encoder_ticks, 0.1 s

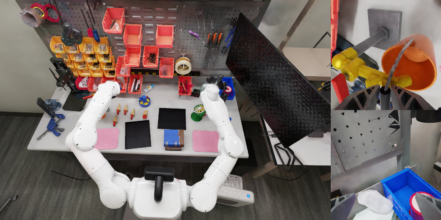R joints 9 -54 7 -60 115 23 -58, 756 -356 281, 82 -38 -42, -46 -88 -11, 66. L joints -51 -56 62 -69 -26 44 -71, 543 465 219, 23 52 -82, -80 -38 -46, 11. Camera -113 -34 1198, 54 3 -84, 7 -100 1
2154,1434,2127,1367,3351,2314,1386,66,1468,1416,2753,1265,1750,2553,1242,11

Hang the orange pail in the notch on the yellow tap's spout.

2154,1434,2127,1367,3351,2314,1386,66,1505,1398,2747,1332,1746,2521,1238,0
